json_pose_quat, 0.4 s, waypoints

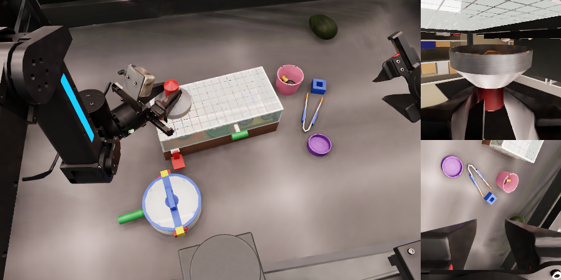R 292 -339 276, 56 4 -83, 77 36 53, 35. L 447 22 190, 55 -82 -15, 83 55 -1, 30. Camera 32 38 713, 47 -11 -88, -24 -97 0
{"right": {"position": [0.292, -0.339, 0.276], "rotation": [0.231, 0.538, 0.790, 0.181], "gripper": 0.035}, "left": {"position": [0.447, 0.022, 0.190], "rotation": [0.572, 0.355, 0.670, -0.312], "gripper": 0.030}}

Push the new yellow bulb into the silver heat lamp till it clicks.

{"right": {"position": [0.286, -0.348, 0.274], "rotation": [0.225, 0.548, 0.790, 0.160]}, "left": {"position": [0.455, 0.021, 0.159], "rotation": [0.572, 0.382, 0.647, -0.329], "gripper": 0.000}}
